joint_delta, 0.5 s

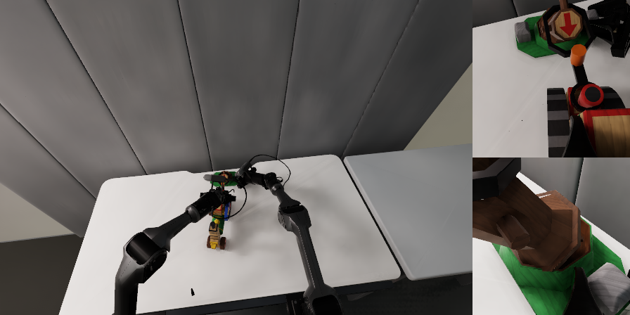R joints 5 161 -128 78 36 -100, 636 -95 28, 58 66 -47, 75 -66 0, 34. L joints -42 118 -95 38 39 -53, 449 -7 158, 61 -12 -79, -21 -98 -2, 31. Camera -75 -47 1007, 65 -4 -76, -9 -100 -3

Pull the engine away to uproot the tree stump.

R498505501491493512466 L466424641576468386469
